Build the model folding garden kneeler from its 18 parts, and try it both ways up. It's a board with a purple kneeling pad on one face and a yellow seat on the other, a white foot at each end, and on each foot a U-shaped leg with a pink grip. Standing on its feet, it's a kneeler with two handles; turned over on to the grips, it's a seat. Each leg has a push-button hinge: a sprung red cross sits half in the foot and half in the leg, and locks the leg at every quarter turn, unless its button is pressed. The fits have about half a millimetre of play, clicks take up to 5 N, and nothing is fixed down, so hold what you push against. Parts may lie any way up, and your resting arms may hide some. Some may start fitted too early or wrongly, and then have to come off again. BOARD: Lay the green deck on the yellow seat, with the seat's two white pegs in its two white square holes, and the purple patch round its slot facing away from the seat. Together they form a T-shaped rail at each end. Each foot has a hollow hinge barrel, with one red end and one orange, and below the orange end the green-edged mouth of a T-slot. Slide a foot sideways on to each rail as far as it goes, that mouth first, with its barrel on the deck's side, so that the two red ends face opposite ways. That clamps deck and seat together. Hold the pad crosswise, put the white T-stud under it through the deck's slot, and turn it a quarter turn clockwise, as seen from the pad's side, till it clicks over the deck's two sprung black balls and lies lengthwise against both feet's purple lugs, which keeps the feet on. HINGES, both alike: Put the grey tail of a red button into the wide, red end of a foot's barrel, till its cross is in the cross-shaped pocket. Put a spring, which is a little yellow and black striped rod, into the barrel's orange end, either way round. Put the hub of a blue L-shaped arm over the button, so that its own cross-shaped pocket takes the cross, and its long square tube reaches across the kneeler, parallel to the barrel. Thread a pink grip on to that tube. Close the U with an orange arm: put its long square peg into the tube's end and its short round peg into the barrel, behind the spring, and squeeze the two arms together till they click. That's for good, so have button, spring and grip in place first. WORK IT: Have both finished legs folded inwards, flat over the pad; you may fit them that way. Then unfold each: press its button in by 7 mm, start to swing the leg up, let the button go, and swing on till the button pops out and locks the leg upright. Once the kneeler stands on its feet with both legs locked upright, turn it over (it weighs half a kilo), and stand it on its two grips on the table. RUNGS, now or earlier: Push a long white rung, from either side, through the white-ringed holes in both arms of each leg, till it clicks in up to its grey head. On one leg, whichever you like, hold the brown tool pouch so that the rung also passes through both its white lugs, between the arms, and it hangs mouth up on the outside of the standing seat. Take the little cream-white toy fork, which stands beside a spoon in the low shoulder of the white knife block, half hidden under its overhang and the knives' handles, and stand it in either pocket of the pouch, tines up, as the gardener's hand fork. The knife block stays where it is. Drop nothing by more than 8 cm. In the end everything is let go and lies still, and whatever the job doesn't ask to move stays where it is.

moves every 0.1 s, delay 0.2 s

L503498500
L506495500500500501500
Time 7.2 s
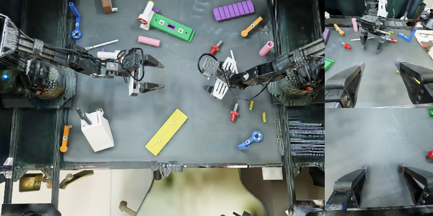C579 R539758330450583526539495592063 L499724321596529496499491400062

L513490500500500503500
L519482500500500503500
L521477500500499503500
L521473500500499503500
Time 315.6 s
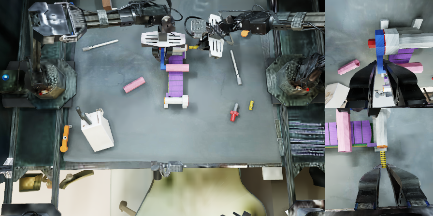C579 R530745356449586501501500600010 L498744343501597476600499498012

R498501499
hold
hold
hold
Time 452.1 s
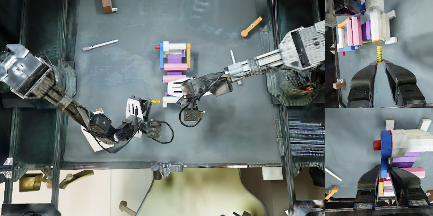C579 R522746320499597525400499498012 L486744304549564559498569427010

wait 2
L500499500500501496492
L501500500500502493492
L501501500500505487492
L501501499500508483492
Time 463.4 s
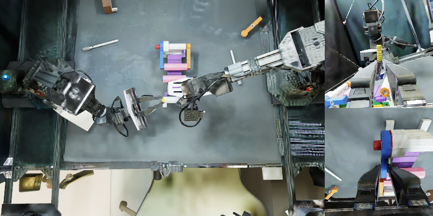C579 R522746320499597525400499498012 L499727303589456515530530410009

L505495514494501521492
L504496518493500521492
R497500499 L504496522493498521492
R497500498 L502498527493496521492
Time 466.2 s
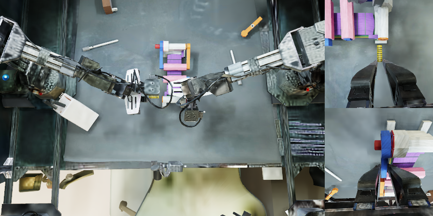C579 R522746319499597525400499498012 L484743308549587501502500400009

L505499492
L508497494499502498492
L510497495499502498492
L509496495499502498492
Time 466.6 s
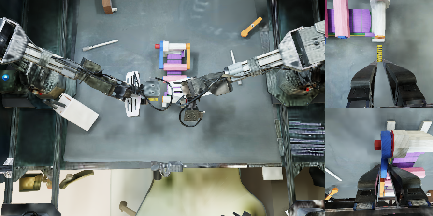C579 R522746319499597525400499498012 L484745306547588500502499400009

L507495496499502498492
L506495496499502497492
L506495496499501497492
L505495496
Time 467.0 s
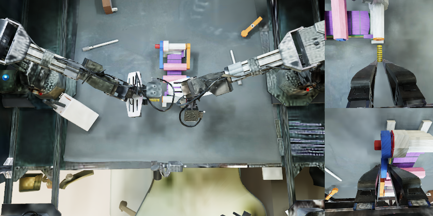C579 R522746319499597525400499498012 L485745306547588499501498400009

L505495496
L504496497
L503497497
L502497498
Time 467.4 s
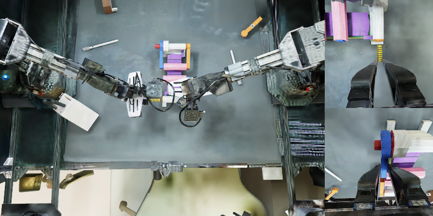C579 R522746319499597525400499498012 L486745305548588499501498400009

L501498498
hold
hold
hold
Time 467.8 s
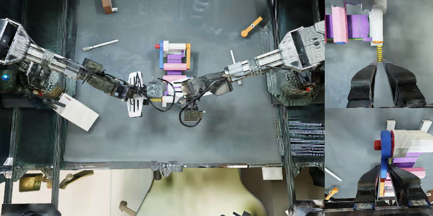C579 R522746319499597525400499498012 L486744305549587498500498400009

hold
L500499500500500496492
L501499500500500493492
L500501500500500487492
L499502500500501482492
L499502502502502485492
L498501500502504487492
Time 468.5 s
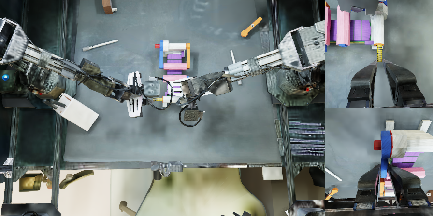C579 R522746320499597525400499499012 L488743305559581499504496400009

L496502499503505491492
L496503501504505492492
L497503500503504491492
L497503502504503488492
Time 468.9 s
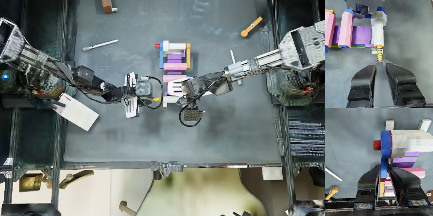C579 R522746320499597525400500499012 L489743305571571499504495400009

L497503501504504489492
L498503501505503486492
L498506502504502482492
L499505502504501479492
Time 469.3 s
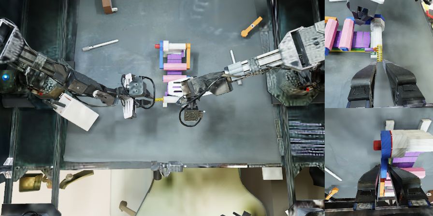C579 R522746320499597525400500499012 L489742305580560498503493400009

L499504501504502478492
L499504502503501478492
L498504502502500478492
L497503503501500477492
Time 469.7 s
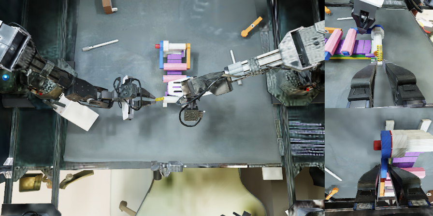C579 R522746320499597525400500499012 L491742305593538500502495400009

L496503503501500477492
L497500502506499480492
L496501502505499488492
L497501502503500494492
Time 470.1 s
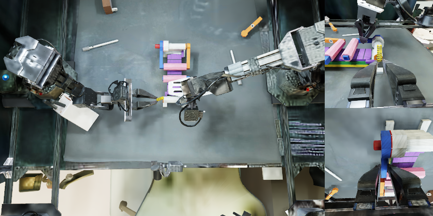C579 R522746320499597525400500499012 L492743305599511501501496400009

L496501502
L496502503
L496502503
L496502503
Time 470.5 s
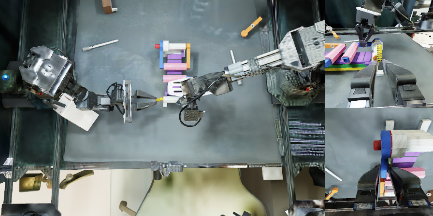C579 R522746320499597525400500499012 L492743304600503501501499400009

L497501503
L497502503
L497502502
L498502502
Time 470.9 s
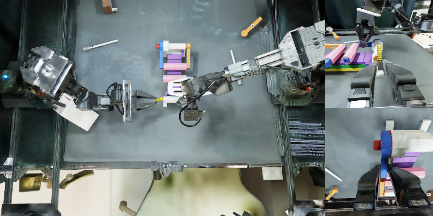C579 R522746320499597525400500499012 L492742304600503501501500400009

L499501501
hold
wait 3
L502499500502499493492
L501499500502499493492
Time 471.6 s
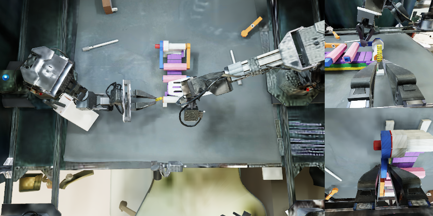C579 R522746320499597525400500499012 L491743305600503501501500400009

L501498499501500495492
L502498497
L502498496
L502498496
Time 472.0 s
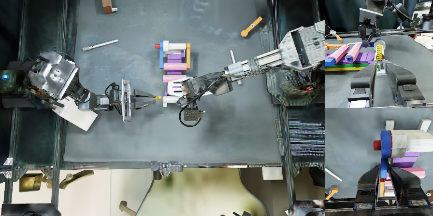C579 R522746320499597525400500499012 L491743306600499502503503400009

L502498497
L502498497
L502498497
L501499498
hold
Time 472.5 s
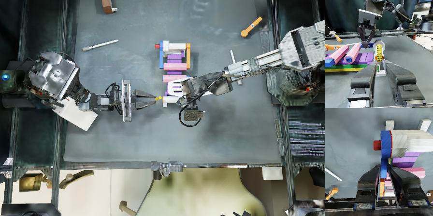C579 R522746320499597525400500499012 L491743305600498502502502400009

hold
hold
L502498500502500493492
L502498500502500493492
L500499501502500495492
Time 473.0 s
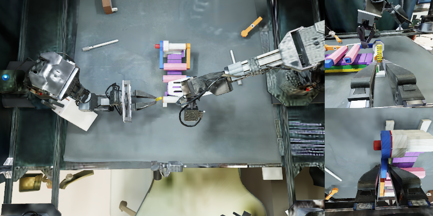C579 R522746320499597525400500499012 L492743305600496502502502400009

hold
L500500502
hold
L500500502
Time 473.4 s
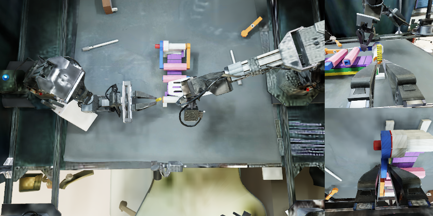C579 R522746320499597525400500499012 L492743304600491501501504400009

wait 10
L505492499499498497492
L509483497499496494492
L517466493498493489492
L522450487497490484492
L522440485495488481492
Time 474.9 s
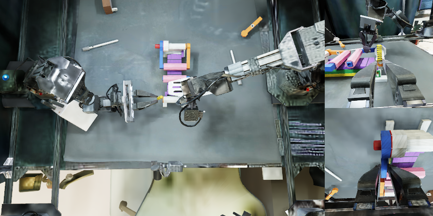C579 R522746320499597525400500499012 L494740306599488506506504400009

L520436484493488481492
L516434486490487482492
L512433487489487484492
L507433487487487485492
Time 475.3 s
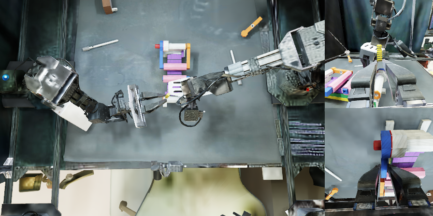C579 R522746320499597525400500499012 L502723303593469522522497402009

L504434487485487487492
L500437487483488489492
L497438488481489490492
L494442488480490492492
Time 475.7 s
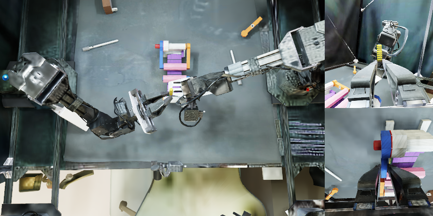C579 R522746320499597525400500499012 L505703301581460542538480409009

L491446489479491494492
L490462495482491500492
L490476500485491504492
L490496506489490510492
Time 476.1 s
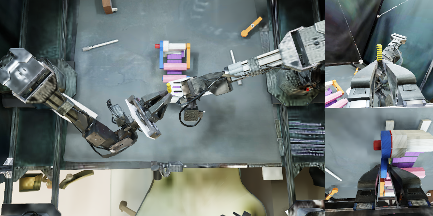C579 R522746320499597525400500499012 L503687298571465562548460422009

L490508509491490513492
L489516510493490515492
L488515508494492514492
L491508504495495510492
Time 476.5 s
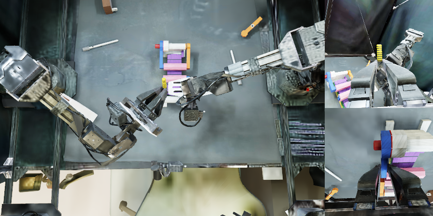C579 R522746320499597525400500499012 L499690302564483575565459436009

L493505501496496508492
L494503500496497507492
L494502499496498506492
L496500499497498505492
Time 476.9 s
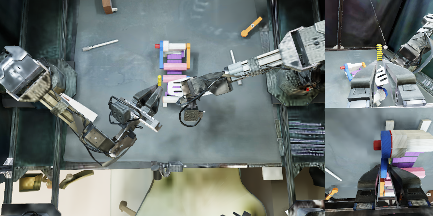C579 R522746320499597525400500499012 L496697305558496581576468444009

L497498498497499504492
L499495497
L499495497498500501492
L499496497498500501492
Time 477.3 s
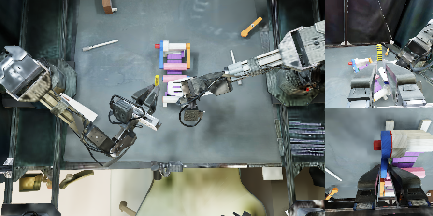C579 R522746320499597525400500499012 L493701307554503584581473448009

L498497497497500502492
L499497497497500502492
L500494496
L502492495
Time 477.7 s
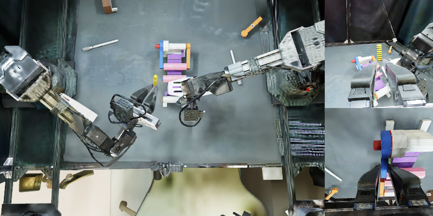C579 R522746320499597525400500499012 L492703307552507585584476451009

L503490495499502498492
L503490495499502498492
L504490494499502498492
L503490495499502498492
L503491496499502498492
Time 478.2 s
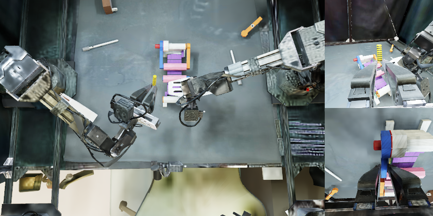C579 R522746320499597525400499499012 L492703307551509585584477452009

L502493497
L500496497
L500498498
L500499498
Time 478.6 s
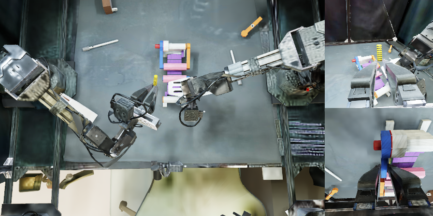C579 R522746320499597525400499499012 L492701307552508585584476451009

hold
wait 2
L499503500499502502492
L499507500499505504492
L497515499498509509492
